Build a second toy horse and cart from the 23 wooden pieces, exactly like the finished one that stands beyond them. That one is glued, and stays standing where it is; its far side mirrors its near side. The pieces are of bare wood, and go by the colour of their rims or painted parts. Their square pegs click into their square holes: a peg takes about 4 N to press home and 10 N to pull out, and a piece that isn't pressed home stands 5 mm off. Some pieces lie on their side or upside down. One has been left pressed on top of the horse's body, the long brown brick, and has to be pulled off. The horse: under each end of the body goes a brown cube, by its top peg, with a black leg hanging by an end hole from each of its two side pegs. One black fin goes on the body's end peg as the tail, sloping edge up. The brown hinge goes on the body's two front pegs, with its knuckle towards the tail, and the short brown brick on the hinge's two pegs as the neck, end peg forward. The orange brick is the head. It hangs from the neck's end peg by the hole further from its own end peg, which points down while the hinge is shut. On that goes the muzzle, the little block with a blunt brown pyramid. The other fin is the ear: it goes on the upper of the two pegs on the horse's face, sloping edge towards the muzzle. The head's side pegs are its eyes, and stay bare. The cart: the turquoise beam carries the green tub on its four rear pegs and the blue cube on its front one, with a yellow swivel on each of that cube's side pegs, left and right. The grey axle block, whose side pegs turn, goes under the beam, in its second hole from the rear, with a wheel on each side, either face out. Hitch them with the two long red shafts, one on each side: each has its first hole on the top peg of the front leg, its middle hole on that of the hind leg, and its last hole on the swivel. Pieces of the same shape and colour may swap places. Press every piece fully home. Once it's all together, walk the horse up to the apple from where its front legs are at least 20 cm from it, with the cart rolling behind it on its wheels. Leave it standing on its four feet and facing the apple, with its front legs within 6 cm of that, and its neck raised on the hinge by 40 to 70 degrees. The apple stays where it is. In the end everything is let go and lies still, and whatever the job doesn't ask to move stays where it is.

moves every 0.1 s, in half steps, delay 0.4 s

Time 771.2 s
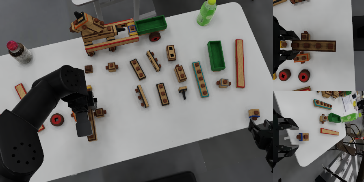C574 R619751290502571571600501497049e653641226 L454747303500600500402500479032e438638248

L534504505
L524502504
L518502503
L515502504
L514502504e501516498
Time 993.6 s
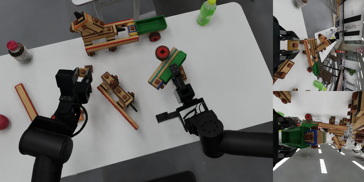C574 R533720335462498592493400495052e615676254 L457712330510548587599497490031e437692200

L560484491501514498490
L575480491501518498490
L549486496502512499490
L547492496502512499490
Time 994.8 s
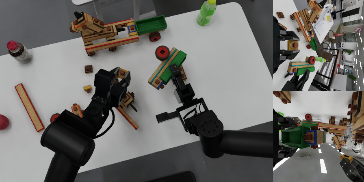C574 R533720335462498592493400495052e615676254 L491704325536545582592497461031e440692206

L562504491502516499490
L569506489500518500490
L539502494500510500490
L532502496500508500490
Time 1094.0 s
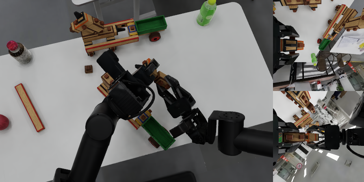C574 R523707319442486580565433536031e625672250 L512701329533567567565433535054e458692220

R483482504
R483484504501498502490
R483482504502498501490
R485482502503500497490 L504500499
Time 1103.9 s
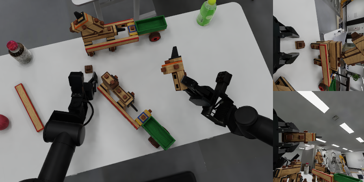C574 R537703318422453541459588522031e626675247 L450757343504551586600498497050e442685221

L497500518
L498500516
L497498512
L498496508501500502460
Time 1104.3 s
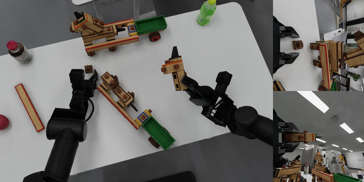C574 R537703318422453541459588522031e626675247 L450759346504551586600498497050e448684226

L497494505501500502460
L498494506501500502462
L498494506502498501468
L499494504502498501468
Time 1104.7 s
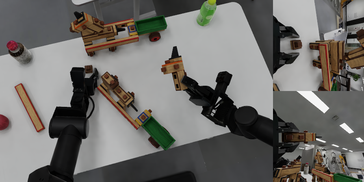C574 R537703318422453541459588522031e626675247 L450760348503551586600499497039e452683229

L498496501500500500468
hold
hold
hold
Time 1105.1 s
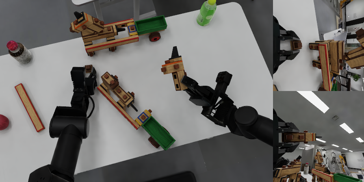C574 R537703318422453541459588522031e626675247 L450759349503550586600500497032e452683230

hold
L499474502
L500450500
L505428495505502495490
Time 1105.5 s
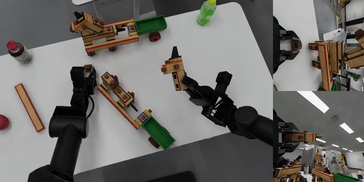C574 R537703318422453541459588522031e626675247 L450759349503550586600500497032e451683229

L514422487506504491490
L519410476508506484490
L522398471512506478490
L521398466512506476490
L523398467512508476490
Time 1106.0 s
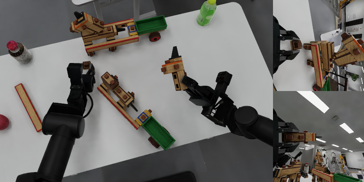C574 R537703318422453541459588522031e626675247 L451746348504549587600497497032e439683221

L526398465512506476490
L530400464513506474490e476504450
L541406463514506471490e488512451
L545408462515504467490
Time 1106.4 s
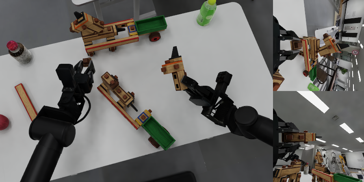C574 R537703318422453541459588522031e626675247 L455725342516539591598480491032e428682211

L554418460515502467490
L560428462513502466490
L565450465510502468490
L563462471508500469490
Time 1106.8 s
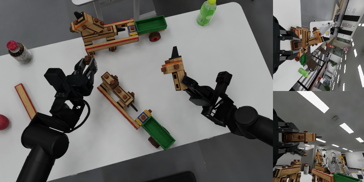C574 R537703318422453541459588522031e626675247 L462706336525527593592463486032e424682203

L551478478506500477490
L553482479506500477490
L564486477507500473490
L561492479505500474490
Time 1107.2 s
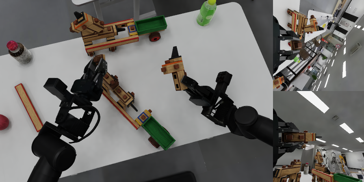C574 R537703318422453541459588522031e626675247 L473692330530512595581444481032e426686197

L563502479504500476490
L569504481505498474490
L572512479502498476490
L569516481502498476490
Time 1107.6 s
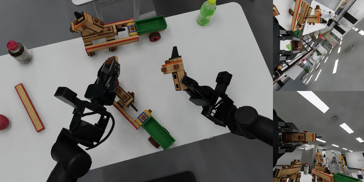C574 R537703318422453541459588522031e626675247 L486688326531500595568430478032e435693194

L571518481502498476490
L570520483502498478490
L544514489501500488490
L535512493501500490490
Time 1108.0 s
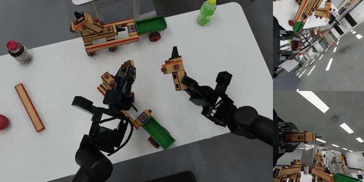C574 R537703318422453541459588522031e626675247 L496688323528492596557421477032e445698192

L533510494501498488490
L541512492499500489490
L533510494500500492490e508500510
L520504495e494496515
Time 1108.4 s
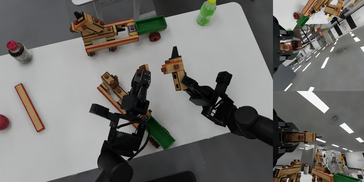C574 R537703318422453541459588522031e626675247 L507690321526487596547415476032e456702190

L521504499
L516504502
L517504505
L517502505e494496521
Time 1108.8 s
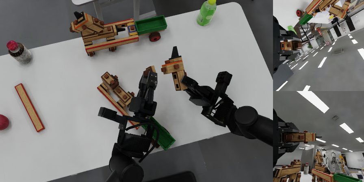C574 R537703318422453541459588522031e626675247 L513692320523485596541412476032e461703191

L517502505e492494525
L516504502
L510502501
L506500500
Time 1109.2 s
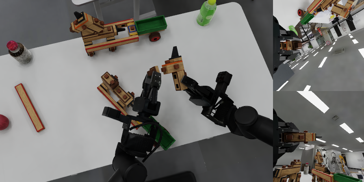C574 R537703318422453541459588522031e626675247 L516693320523485596541412476032e462702193

hold
hold
hold
hold
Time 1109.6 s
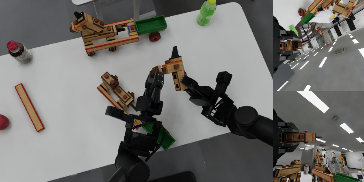C574 R537703318422453541459588522031e626675247 L518694321524485596541412476032e461702196

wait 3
R501502498
R501502496498500499490
R495502495
R491498494
R495498497
R497498497
hold
hold
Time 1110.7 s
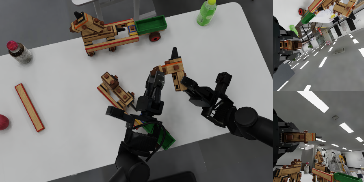C574 R536704317422454542459589522031e626675246 L518694321524485596541412476032e461702196

hold
hold
R502498501
R506498502498502499490
R504498501
R499498498
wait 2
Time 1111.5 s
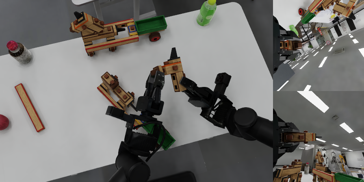C574 R536703317422454542459589521031e626675246 L518694321524485596541412476032e461702196

hold
hold
R501498502
hold
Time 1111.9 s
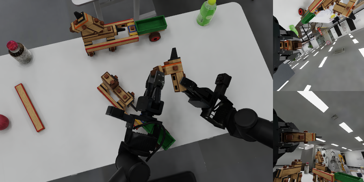C574 R536703317422454543460589521031e627675246 L518694321524485596541412476032e461702196

R500498500
R496498499
R496498499
R496498499
R494498498
R494498498
R489496495
R483494494
R480492491500496500490
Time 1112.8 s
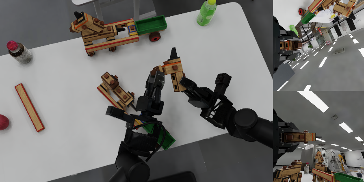C574 R536703317422455543460589521031e627675246 L518694321524485596541412476032e461702196

R476492490
R476492490503492503490 L504502499
R476492488507490506490 L507502498
R484492492500494500490 L509504496
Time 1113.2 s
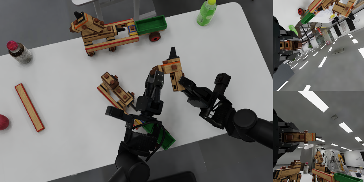C574 R535702317422455544461589522031e627675246 L517693321523485596541412476032e461702196

R489492493494496492490 L507504498498502499470
R490492491496500499490 L509504496500502500470
R490496489500504506490 L511502497500502500470
R494502492500504506490 L511504497
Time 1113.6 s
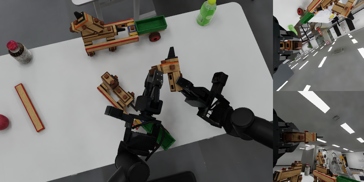C574 R532701317421454541460589522031e626675246 L517693321523485596542412476031e461702196

R500504494 L509504496
R503506497 L507504498
R504506499502500501490 L503504497
R506508502
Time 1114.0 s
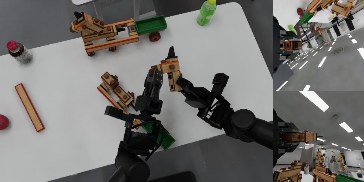C574 R532701316422455544461589522031e627675246 L517693321523484596541412476031e461702196

R505506503
R505502503498500499490
R503500503497500497490 L496498501
R503500503 L496498501
